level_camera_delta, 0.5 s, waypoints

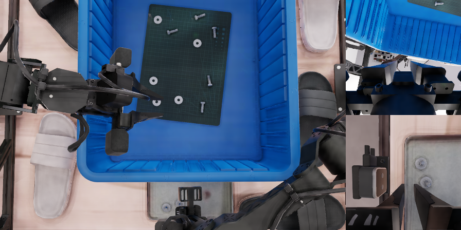R 4 805 -203, -28 96 -6, -2 6 100, 12. L -43 615 56, 90 43 -8, 0 18 98, 28. Camera 861, -2 100 6, 100 2 0

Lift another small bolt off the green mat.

R507348521510441529519 L500500500500500500501
